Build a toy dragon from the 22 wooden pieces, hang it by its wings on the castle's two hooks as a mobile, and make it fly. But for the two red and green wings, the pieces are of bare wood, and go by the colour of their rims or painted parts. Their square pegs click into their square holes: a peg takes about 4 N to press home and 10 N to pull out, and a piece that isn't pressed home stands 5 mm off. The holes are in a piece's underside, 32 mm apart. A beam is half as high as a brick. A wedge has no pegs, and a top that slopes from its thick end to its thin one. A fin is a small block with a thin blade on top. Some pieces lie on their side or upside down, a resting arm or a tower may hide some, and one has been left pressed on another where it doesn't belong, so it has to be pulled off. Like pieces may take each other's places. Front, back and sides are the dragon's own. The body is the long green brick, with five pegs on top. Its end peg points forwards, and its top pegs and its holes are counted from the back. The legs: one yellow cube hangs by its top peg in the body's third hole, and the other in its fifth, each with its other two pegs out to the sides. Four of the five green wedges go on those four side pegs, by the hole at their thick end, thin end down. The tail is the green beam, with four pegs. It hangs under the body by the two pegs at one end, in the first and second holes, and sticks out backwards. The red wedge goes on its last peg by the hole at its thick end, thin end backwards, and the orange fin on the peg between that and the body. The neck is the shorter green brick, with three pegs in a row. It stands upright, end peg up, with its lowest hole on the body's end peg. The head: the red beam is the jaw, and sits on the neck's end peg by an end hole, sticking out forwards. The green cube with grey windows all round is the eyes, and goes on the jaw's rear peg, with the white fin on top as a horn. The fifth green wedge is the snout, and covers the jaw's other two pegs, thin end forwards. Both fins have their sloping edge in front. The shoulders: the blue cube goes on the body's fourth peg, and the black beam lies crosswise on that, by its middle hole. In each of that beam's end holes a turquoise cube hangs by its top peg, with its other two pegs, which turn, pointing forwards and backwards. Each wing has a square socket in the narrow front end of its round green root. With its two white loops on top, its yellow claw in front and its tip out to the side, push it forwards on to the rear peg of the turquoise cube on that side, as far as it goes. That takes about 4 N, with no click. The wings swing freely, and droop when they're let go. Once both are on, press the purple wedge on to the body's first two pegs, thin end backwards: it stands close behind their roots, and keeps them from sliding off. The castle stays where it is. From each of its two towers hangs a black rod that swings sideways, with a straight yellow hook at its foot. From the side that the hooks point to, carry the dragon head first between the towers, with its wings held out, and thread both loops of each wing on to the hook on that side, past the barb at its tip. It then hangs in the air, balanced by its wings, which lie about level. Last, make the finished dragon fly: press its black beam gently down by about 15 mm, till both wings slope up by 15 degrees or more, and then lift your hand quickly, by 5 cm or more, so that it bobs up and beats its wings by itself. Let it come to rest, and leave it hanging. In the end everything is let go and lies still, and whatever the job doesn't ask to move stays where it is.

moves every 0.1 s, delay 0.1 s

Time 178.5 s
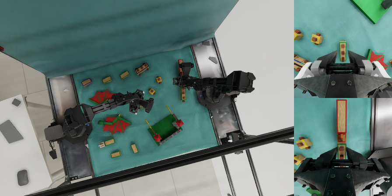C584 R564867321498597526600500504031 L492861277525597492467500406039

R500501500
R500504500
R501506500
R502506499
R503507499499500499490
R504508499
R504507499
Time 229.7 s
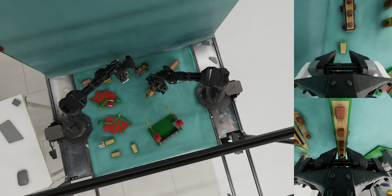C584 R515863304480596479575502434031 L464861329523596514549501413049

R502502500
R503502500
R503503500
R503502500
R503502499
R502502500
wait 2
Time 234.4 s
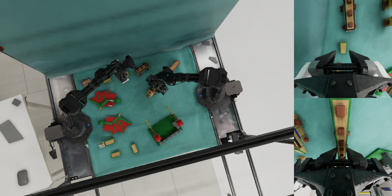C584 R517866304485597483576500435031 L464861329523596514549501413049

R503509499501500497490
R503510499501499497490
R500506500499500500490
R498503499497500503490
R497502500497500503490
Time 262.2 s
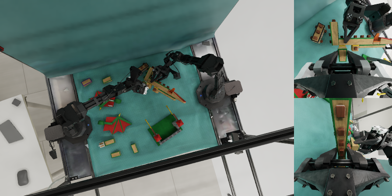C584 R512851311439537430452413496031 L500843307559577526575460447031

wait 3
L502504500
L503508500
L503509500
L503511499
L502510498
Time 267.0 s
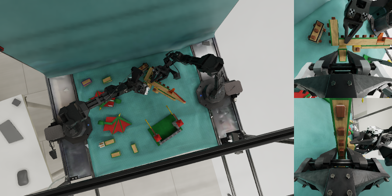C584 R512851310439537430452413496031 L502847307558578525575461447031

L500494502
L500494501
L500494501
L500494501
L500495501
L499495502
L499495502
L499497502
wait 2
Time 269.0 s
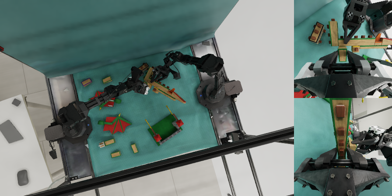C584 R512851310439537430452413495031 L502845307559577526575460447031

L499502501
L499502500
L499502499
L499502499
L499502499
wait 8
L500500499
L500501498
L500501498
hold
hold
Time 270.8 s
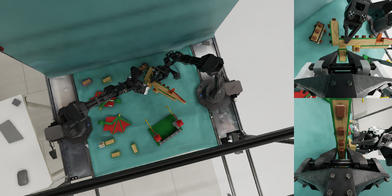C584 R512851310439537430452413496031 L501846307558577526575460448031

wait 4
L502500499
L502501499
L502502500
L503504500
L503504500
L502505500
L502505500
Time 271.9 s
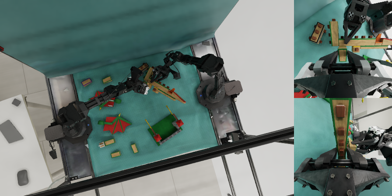C584 R512851310439537430452413496031 L502845308559576526575460447031

L502504500
L502505500
L502505500
L502504500
L502502500
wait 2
L501498501
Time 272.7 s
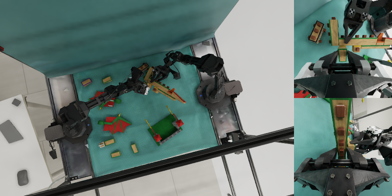C584 R512851310439537430452413496031 L502847307558577525575460447031

L501498501
hold
R500499500 L501501500
L501502499500501501490
R499497499500499501490 L502505497499502501490
R498495498 L503509495
R497493499499500502490 L503510494499502502490
R496491498499500503490 L502512492499502503490
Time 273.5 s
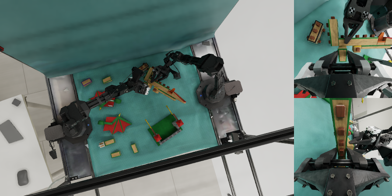C584 R512851310439537430452413496031 L503848307558577525575460447031

R496490498499500503490 L502512491499502502490
R495489499499500504490 L501512491498502502490
R496490499499500503490 L501511491498502502490
R495490499499500503490 L501511491498502502490
R496495500500500502490 L500506496500501501490
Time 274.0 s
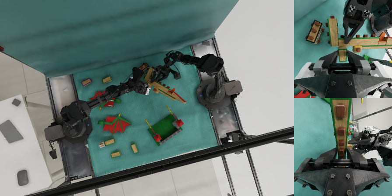C584 R513851310439537430452413496031 L503849307558577524575460447031

R498499501501501501490 L499502500500500501490
R498500501 L498500502
R499501502501501500490 L498498502500500500490
L498498502
L499499502
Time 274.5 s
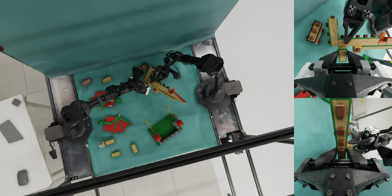C584 R512851310439537430452413496031 L503849307558578524575461447031

L499500501
hold
L499498501
L500498501
hold
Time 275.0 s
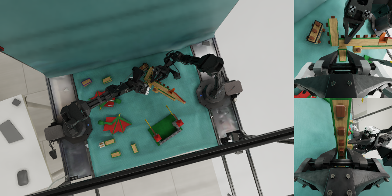C584 R512851311439537431452413496031 L503849308558578524575461447031

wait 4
L500499500501500500520
L499500500500499500520
L500499500500500500516
hold
hold
hold
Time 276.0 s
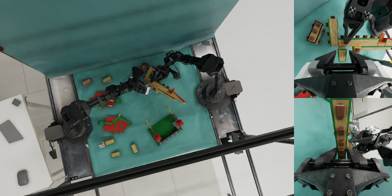C584 R512851311438538431452413495031 L503849307558578524575460447049

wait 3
L495492498
L489484496
L473482499502503504500
L459488503503505510500
L444508516504511518500
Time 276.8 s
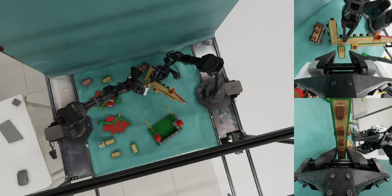C584 R512851311439538431452413496031 L497842306557579524574465442049

L436524526505515524500
L429533528503517527500
L426535525501518528500
L425534519497519527500
L424534515494519527500
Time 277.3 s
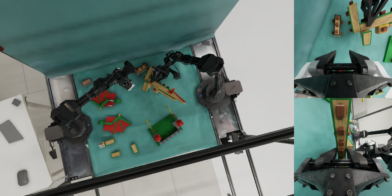C584 R512851311439538431452413496031 L469849318531593519560496420049

L427530510492517524500
L432526506491515522500
L443524502491512517500
L452524499490510514500
L467524497492506510500
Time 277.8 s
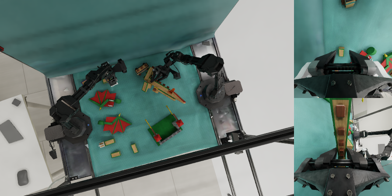C584 R512851311439538431452413496031 L443855323507600507538504408049

L478526495494503507500
L487522494495501504500
L492516494496500503500
L493512495496499502500
L494512495496499502500
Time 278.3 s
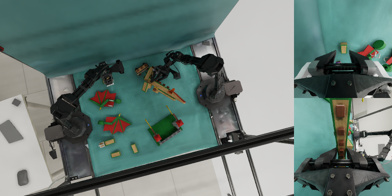C584 R512851311439538431452413496031 L439859323502600504534503406049

L493512495496498502500
L494512495496498502500
L495508496497499501500
L497505496
L498503498
L499502499
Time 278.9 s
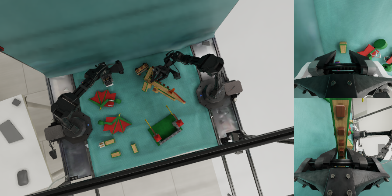C584 R512851311439538431452413496031 L437862321501600501535500406049

hold
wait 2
L500509499
L501518498
L501523499
L501524499
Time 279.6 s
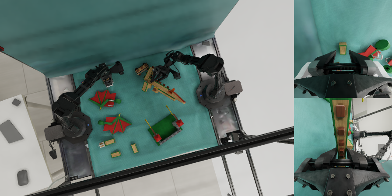C584 R512851311439538431452413496031 L437867321501600500535500406049

L501520500
L501516500
L502508500
L501504499
hold
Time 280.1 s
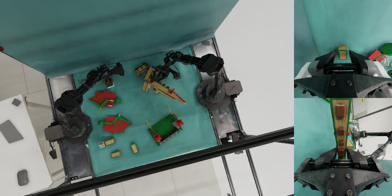C584 R512851311439538431452413496031 L437873321501600500535500406049

hold
hold
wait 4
L501500500500500500460
L501500500500500500460
L501500500500500500465
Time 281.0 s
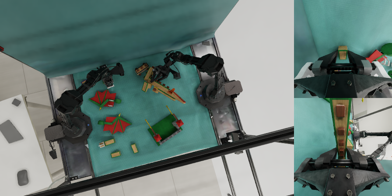C584 R512851311439538431452413496031 L437873321501600501535500406031

L501499500500500500470
L500499500500500500470
L501499500500500500470
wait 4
L501490501
L501480501
L512464503502497498490
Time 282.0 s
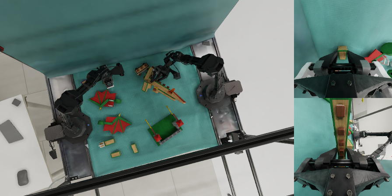C584 R512851311439538431452413496031 L436872320499600498535498406031

L523451505504493495490
L539443503506489492490
L550441500506487490490
L555440496505486488490
L554439492504486487490
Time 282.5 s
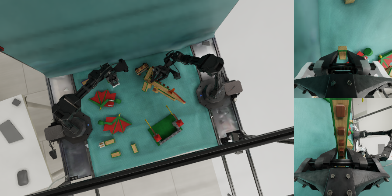C584 R512851311439538431452413496031 L452852319509600503551498414031

L553439488503486486490
L552439484502487486490
L560455482501487485490
L568470483500486483490
L571483480498486483490
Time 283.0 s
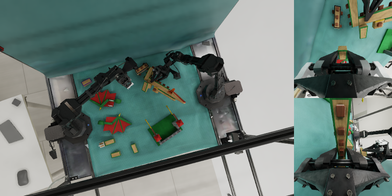C584 R512851311439538431452413496031 L477833311527596507569486429031

L572492479495487484490
L566494478495488486490
L560494478495489487490
L548499483496492489490
L539504489497495491490
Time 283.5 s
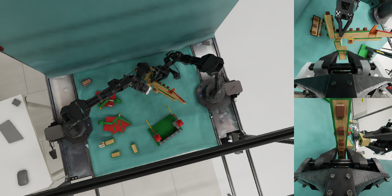C584 R512851311439538431452413496031 L504834300543590504577466445031

L527507497499497494490
L518506502501498496490
L510501504502499498490
L507496504
L505494503
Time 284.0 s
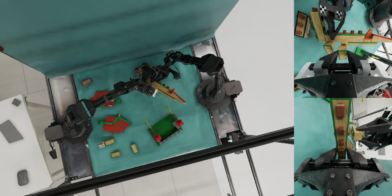C584 R512851311439538431452413496031 L510839298545589504577463449031

L504493503
L504493503
L504493504
L503494503
L501496502
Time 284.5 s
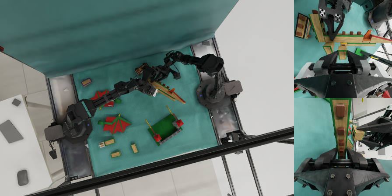C584 R512851311439538431452413496031 L511838299546588505577462448031

L500498501
L501498501
L501498500
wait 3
L503503499
L506506498
L506507499
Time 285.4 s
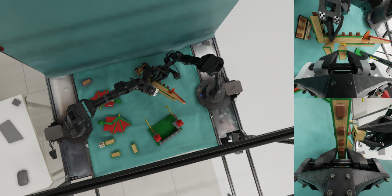C584 R512851311439538431452413496031 L512837299547588505576462448031

L504508499
L502505499
L500504500
L500504500
L500503501
L500503500
L500503500
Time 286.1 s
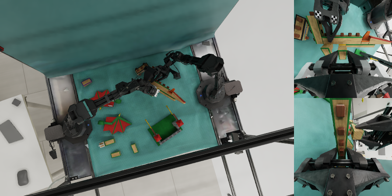C584 R512851311439538431452413496031 L513839299547588505576462448031

hold
hold
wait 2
L500501499
L499502499
L499502499
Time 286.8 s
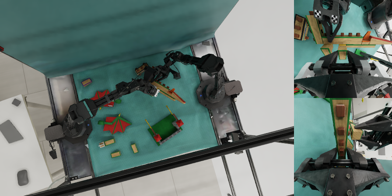C584 R512851311439538431452413496031 L513839299547588505576462448031

L499502499
L498502499
L498502499
L498502499
L498502499
L498502499
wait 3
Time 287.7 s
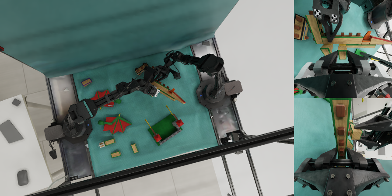C584 R512851311439538431452413496031 L513840298547588505577462448031

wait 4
L500499500
L499500500
hold
hold
hold
L501498501
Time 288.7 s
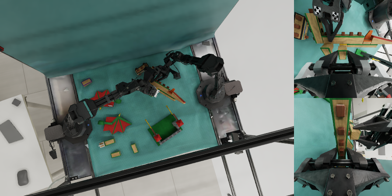C584 R512851311439538431452413496031 L513840298547588505577462448031

L500498501
L500498501
L500498501
L500498501
L501499500
L502499500
L503501500
L503503500
L503502500
L503502500
L502503500
L502503500
L502503500
L502503500
L502503500
L502503499
L502502499
hold
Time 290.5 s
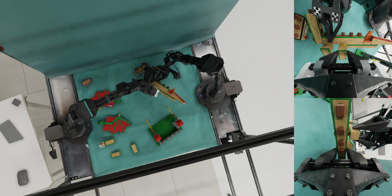C584 R512851311439538431452413496031 L513841298547588505577462448031

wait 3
L501502500499501499490
R499499500 L503505500499503499490
R499497499498500500490 L503508499500503500490
R498495499 L503508497
R497493500497501500490 L502509495499502501490
